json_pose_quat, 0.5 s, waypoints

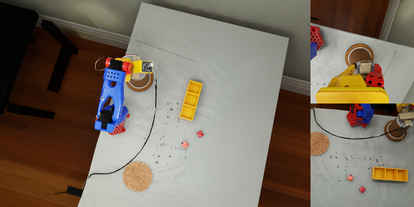R -9 167 125, -1 16 -99, -23 96 15, 39. Camera 136 -7 800, -4 13 -99, 97 26 0
{"arm": {"position": [-0.009, 0.167, 0.125], "rotation": [0.005, -0.114, 0.990, 0.078], "gripper": 0.039}}

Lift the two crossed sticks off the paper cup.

{"arm": {"position": [-0.009, 0.171, 0.125], "gripper": 0.000}}
